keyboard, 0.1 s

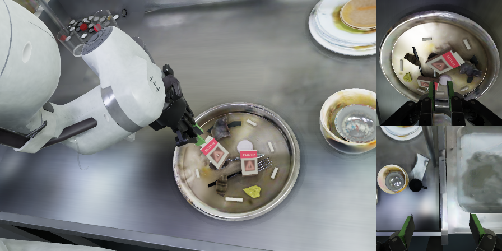R 417 337 260, 8 90 43, 98 0 -18, 88. L -160 616 417, 23 97 2, -9 1 100, 22. Camera 721, -23 78 58, 96 28 0

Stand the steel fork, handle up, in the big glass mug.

L> d4 f7 s5 q1 l2 x1
